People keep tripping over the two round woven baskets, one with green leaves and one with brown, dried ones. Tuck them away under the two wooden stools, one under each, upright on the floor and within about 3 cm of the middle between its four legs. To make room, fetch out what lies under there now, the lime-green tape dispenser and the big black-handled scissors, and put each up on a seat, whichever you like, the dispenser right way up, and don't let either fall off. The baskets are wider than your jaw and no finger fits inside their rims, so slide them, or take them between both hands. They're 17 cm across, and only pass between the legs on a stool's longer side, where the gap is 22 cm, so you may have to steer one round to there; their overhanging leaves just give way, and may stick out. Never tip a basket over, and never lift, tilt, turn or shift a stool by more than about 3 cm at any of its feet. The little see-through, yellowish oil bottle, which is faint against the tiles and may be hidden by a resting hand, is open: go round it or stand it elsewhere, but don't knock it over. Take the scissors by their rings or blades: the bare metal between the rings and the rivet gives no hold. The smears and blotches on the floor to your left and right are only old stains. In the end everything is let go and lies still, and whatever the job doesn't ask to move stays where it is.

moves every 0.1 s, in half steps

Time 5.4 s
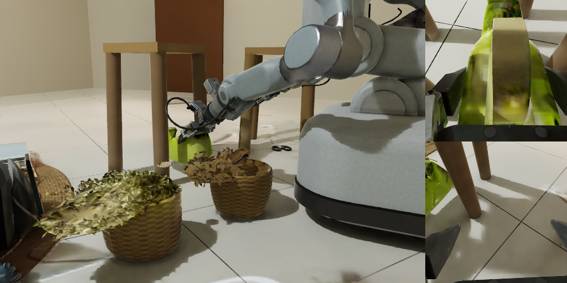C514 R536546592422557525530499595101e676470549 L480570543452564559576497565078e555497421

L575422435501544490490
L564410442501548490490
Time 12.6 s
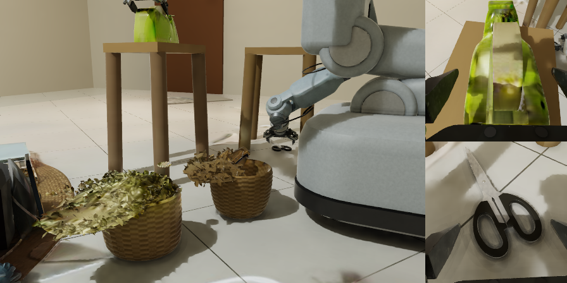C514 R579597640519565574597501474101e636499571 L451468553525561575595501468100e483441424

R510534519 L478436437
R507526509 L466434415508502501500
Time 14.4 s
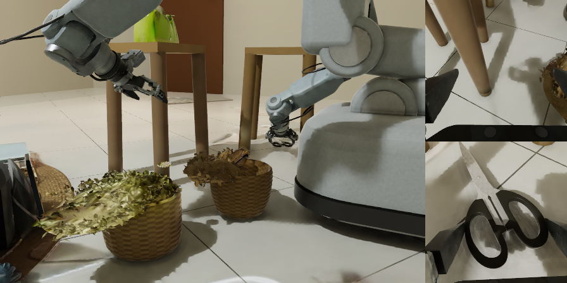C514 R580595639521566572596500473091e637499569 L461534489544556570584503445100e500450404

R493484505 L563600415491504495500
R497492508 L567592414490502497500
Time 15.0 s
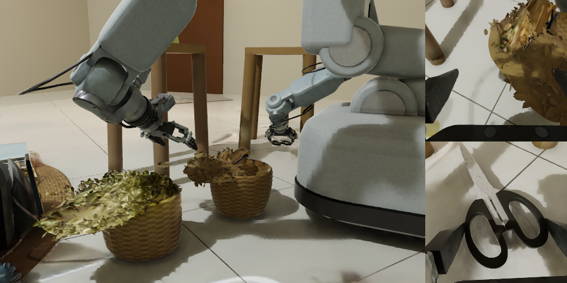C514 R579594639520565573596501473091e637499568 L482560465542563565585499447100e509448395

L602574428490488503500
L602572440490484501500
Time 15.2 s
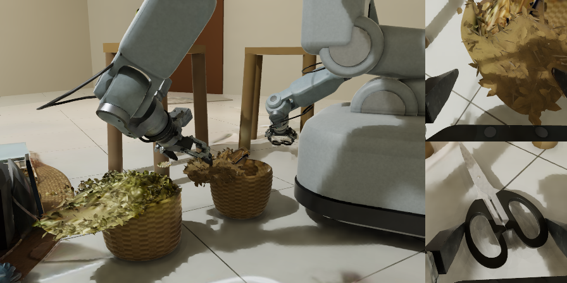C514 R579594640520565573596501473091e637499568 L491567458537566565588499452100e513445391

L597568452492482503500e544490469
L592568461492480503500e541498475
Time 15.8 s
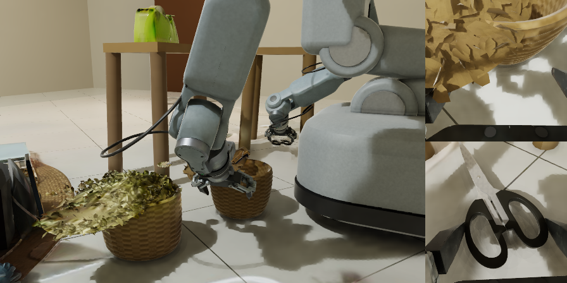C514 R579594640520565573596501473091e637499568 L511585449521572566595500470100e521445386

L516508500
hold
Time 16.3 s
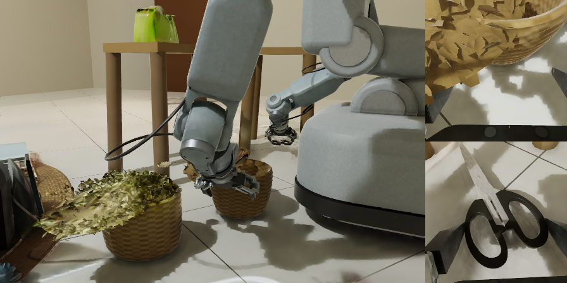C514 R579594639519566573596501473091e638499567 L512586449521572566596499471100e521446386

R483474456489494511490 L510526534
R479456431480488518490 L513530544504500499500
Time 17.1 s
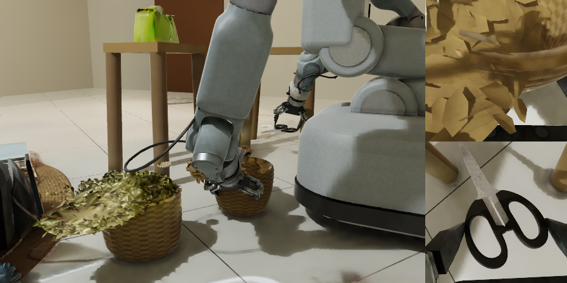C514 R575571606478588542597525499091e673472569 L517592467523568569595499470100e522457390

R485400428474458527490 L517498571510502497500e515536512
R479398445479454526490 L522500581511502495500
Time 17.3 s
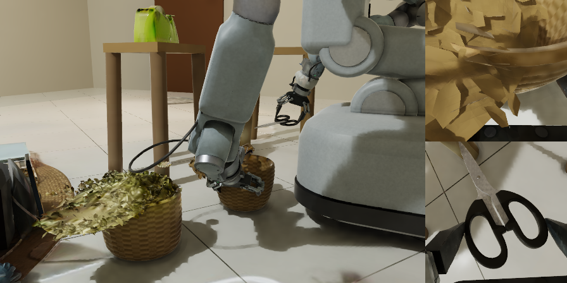C514 R573562599464588529593534511091e680458575 L519592474524566571595499469100e524460392

R474398454483454526490 L523498588513502496500
R468396470487454527490 L523498592512502498500
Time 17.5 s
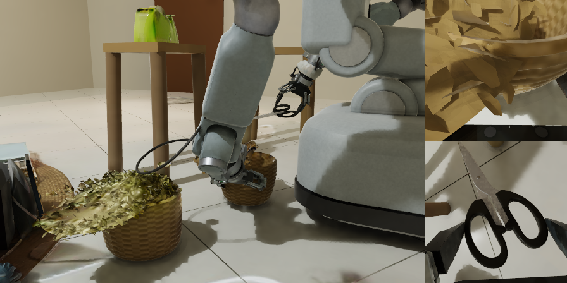C514 R569552595451586517586545524091e684444581 L522592483526562574595498468100e524464394

R469396476487454525490 L521498589510502497500
R475394491491460523490 L523496592508502497500
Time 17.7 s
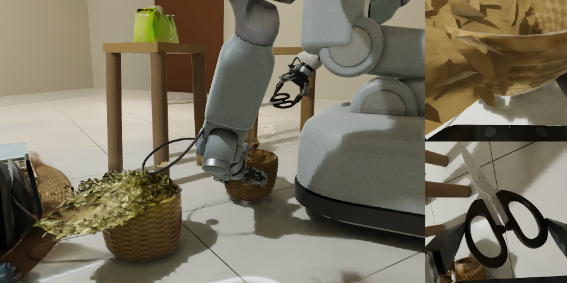C514 R566541593442581504577554535091e686433585 L524592492527560576595498468100e524468397

R480394499495466524490 L525496592508502499500
R489388507497470524490 L527498592508502499500e519544527
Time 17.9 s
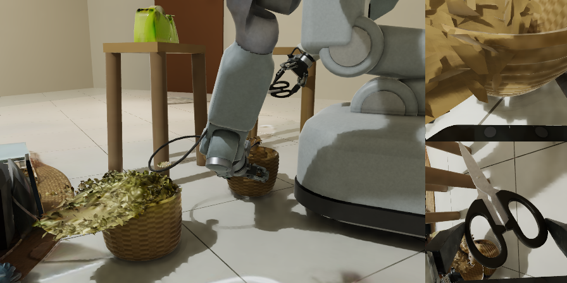C514 R564530593435575494567561543091e687424584 L526592502527558577594499467100e525472400

R497384512499474524490 L529498590506502497500e520546531
R503382523503482523490 L525496590506500497500
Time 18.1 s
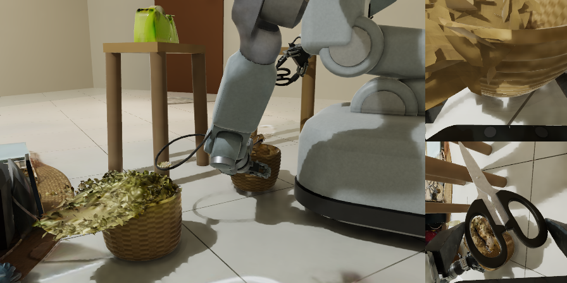C514 R563518594429569488557567548091e689417578 L529592511529556578594498467100e527477403

R508382529503486521490 L525496588506500499500
R515386538508492519490 L525496590506500499500
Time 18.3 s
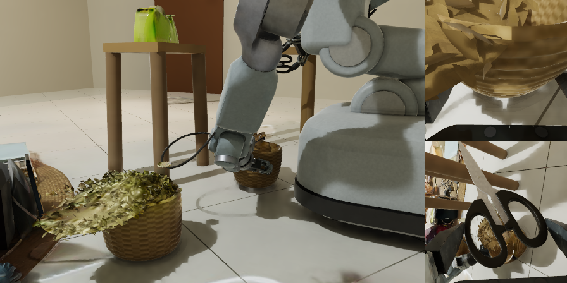C514 R564506597425564485550570551091e691412571 L532592520529554579594499467100e528481407

R520390549512498516490 L527498590506500499500
R523398559517502510490e500450436 L527500590
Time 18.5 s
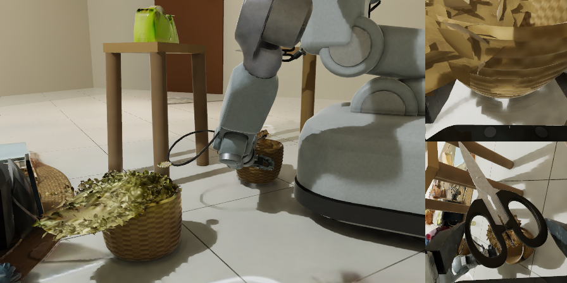C514 R567496602421561488546570554091e691408563 L535591529529552580594499467100e529485411

R522400567521504509490e497452447 L527500588504500501500
R526416580526508501490 L527498588
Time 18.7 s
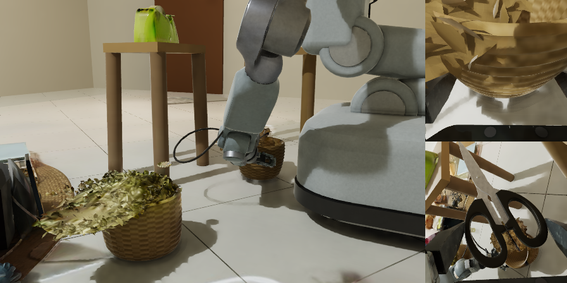C514 R569486609420560494545567559091e691404557 L538591538529551581594499467100e529488416

R531426593531512498490 L527500586504500499500
R535442603537512493490 L527500586
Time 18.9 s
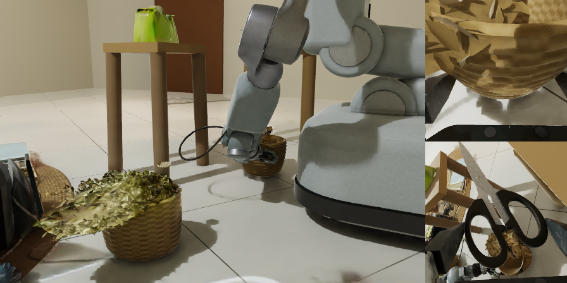C514 R573479619421561505549558565091e691402552 L541591547529550582594499467100e531492421

R539454608542514489490 L526504584e523536555
R544474610544514483490 L527502586e525534558
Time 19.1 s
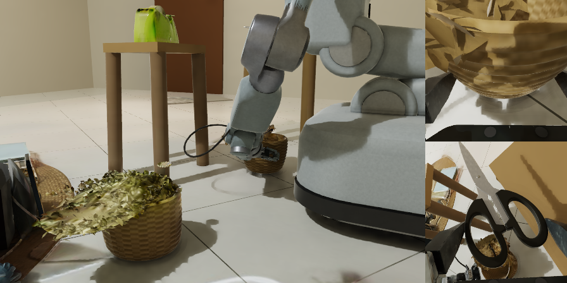C514 R577475631425564518555545570091e691402550 L544591556529550582594499466100e532496427

R546490611545512481490 L527500586502500498500
R549514603543510479490 L527500586
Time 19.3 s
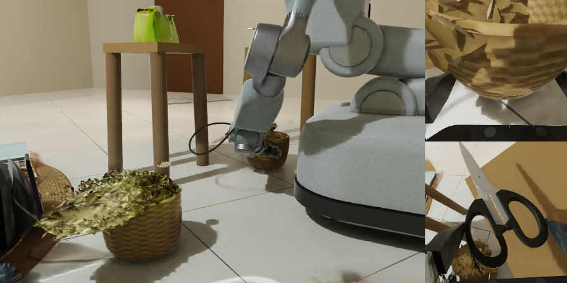C514 R583475642431565532561528574091e691403549 L547591565530549582594499466100e534499433

R552530597541508477490e507540511 L523504586500498502500
R540544570529504481490e508548513 L528502584
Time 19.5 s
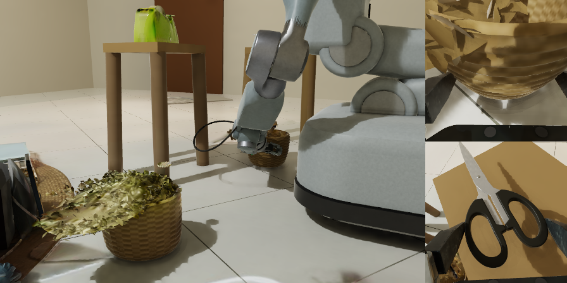C514 R589479651438566543565511575091e692407551 L549591574529549582594500467100e536501440

R526546552522504489490 L530502584
R516544530513502494490 L528504584500498502500
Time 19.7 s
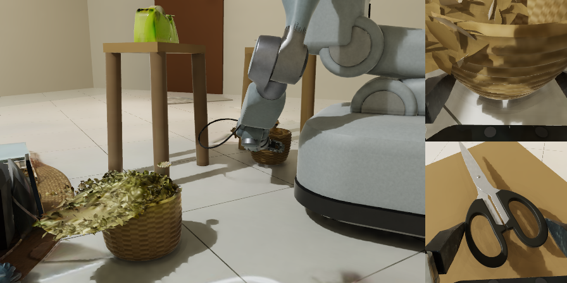C514 R591483656441565548566503575091e692410552 L553591583529549582594500467100e538503447

R508538515506502497490 L526504584
R503530506e503528506 L529504576
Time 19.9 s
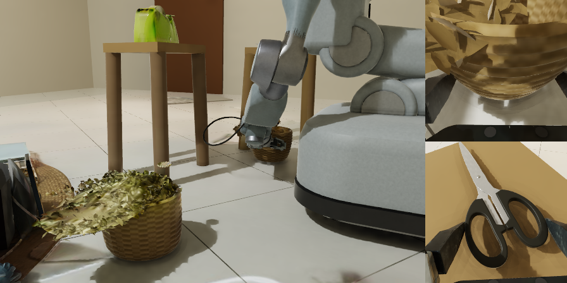C514 R592487657443565550566500575091e692412553 L556591592528549583595500468100e539504455

R498524502e502530502 L523504569498498502500
R498510502 L514506548
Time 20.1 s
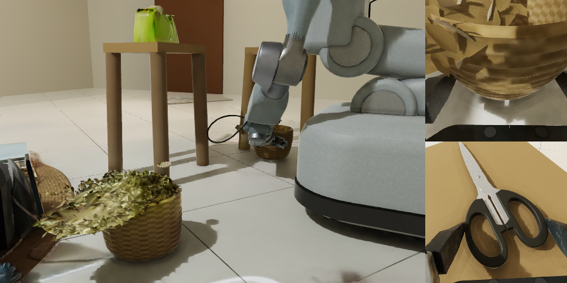C514 R592488657443565550566501575091e692414553 L558591598527549583595500468100e541505461

L512504534
L502506514
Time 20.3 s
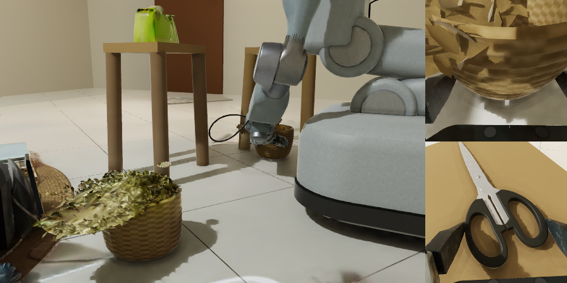C514 R593489658443565550566501575091e692414553 L559591601527550583595500469100e542505463

L499506504
L498504498
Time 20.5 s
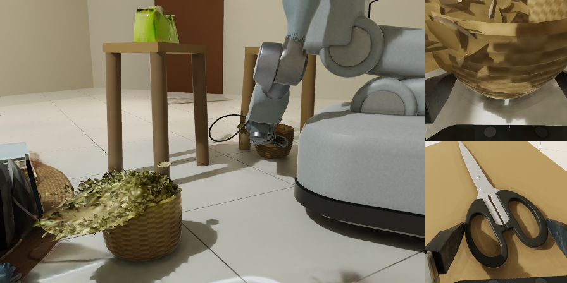C514 R593489658443565550566501575091e692414553 L559591601527550582595500469100e542505464

hold
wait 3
L489498476
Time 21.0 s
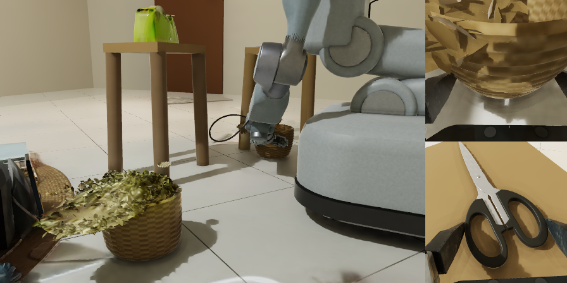C514 R592489658443565550566501575091e692414553 L559591601527550582595501469100e541505463

L479494455
L463492427499498494500
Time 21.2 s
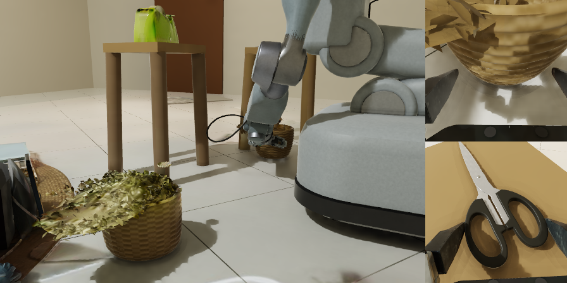C514 R592489658443565550566501575091e692414553 L556591595527550582595500469100e540504458

L454484420499498490500
R500500500500500498514 L433480407502498488500
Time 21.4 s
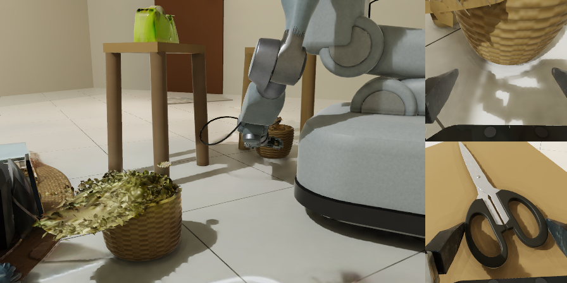C514 R592489658443565550566501575091e692414553 L551589586529549582595496469100e537503449

R500500500500500498511 L424476402502498486500
R498498498500498500510 L413478394502498486500
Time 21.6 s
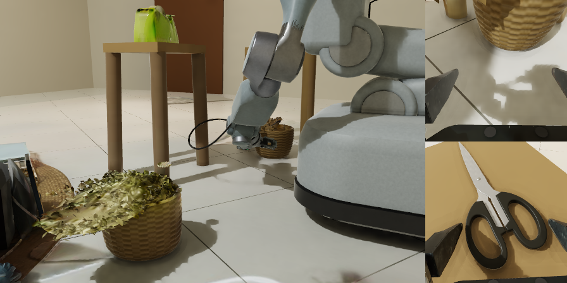C514 R592488658442565550566501575099e692414553 L543587575531547582595491470100e533500441

L412476398502498486500
R503480490498500500500 L410476398502496488500
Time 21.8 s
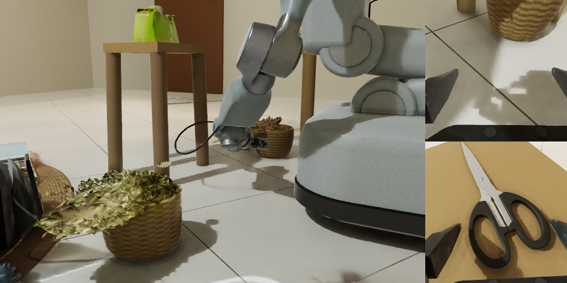C514 R592488657442565550566501575101e692414553 L534585564533545583594486470100e530497433

R504458482496500501500 L410476400501496492500
R485444458489494509500 L414476396501496492500
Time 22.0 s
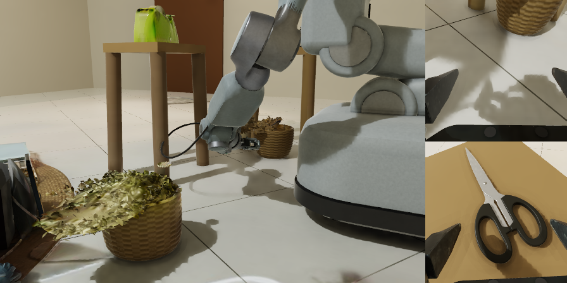C514 R592483654441565547566505575101e692412550 L526583554533544583594483472100e528493427

R469440440482490516500 L414474396501496494500
R452450415471488521500 L415474392499496496500
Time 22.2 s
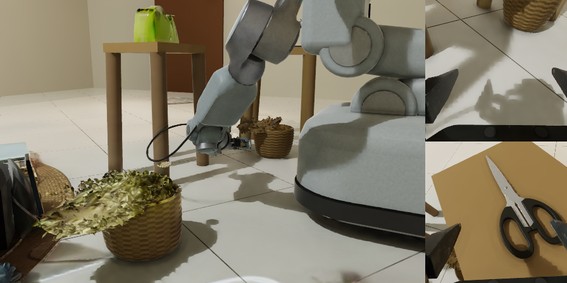C514 R588478647435565539562516577101e692410547 L518580543533543584594480473100e525489420

R440460398461486523500 L417472393
R440482386455484524500 L419470393500498500500e494464449
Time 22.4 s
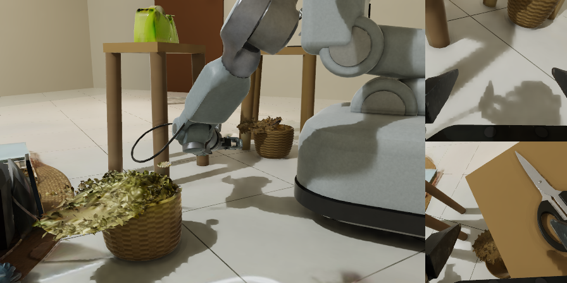C514 R581474636427563526556534576101e691408546 L510577532533543584594480473100e524485415

R448498383453484524500e495464507 L419472391500496500500e498466453
R453526379451486520500e497466522 L420474387
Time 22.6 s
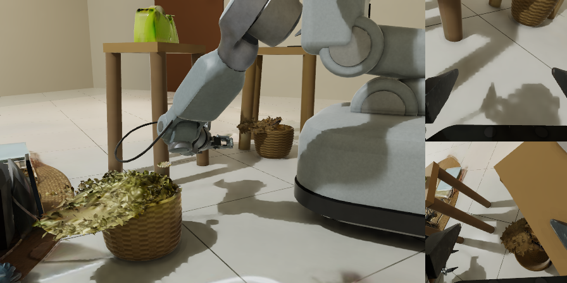C514 R576475624421560511548551572101e691406547 L502574521532543584594479474100e523481410

R457546382454486514500 L422476385
R453568391459490509500 L422476385498496504500
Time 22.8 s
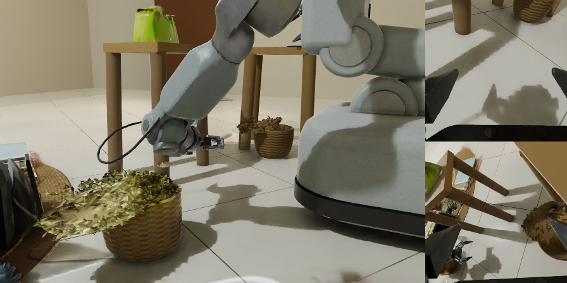C514 R571481613418557499543563565101e691405551 L495571510532543584595479475100e522477407

R450582405465492504500 L422476383498496504500
R446596421474496497500e500530593 L429476380496496503500
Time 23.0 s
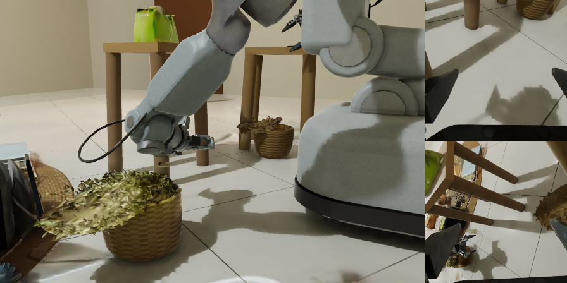C514 R566491605418557491542570558101e692408559 L488569498531544584595480476100e521473403

R446604435479498493500e495540604 L426476382495496505500
R451610441483502490500 L429474378493498507500
